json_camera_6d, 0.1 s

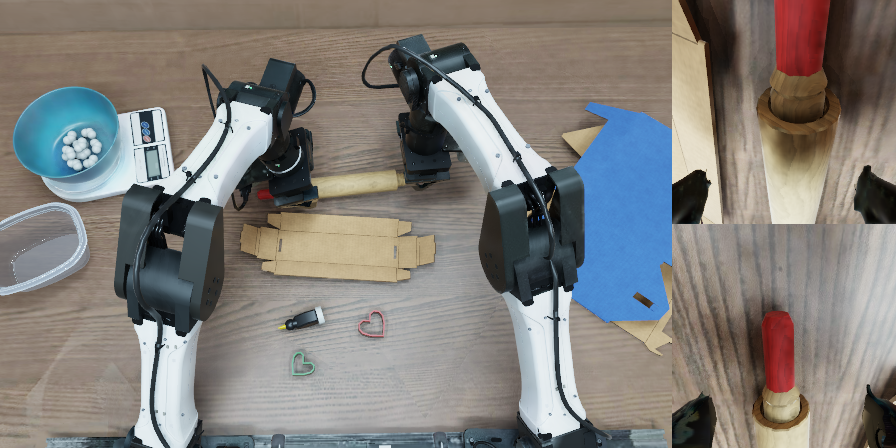R 134 -91 929, 1 38 92, 9 92 -38, 64. L -47 -65 934, 31 35 89, -11 -91 40, 65. Camera 900, -1 -36 -93
{"right": {"position": [0.134, -0.091, 0.929], "rotation": [0.996, -0.090, 0.021, 0.091, 0.920, -0.381], "gripper": 0.064}, "left": {"position": [-0.047, -0.065, 0.934], "rotation": [-0.946, 0.218, 0.241, -0.109, -0.911, 0.397], "gripper": 0.065}}

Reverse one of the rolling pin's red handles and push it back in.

{"right": {"position": [0.136, -0.083, 0.943], "rotation": [0.995, -0.101, 0.018, 0.100, 0.912, -0.399], "gripper": 0.049}, "left": {"position": [-0.045, -0.060, 0.951], "rotation": [-0.944, 0.232, 0.234, -0.125, -0.910, 0.396], "gripper": 0.052}}
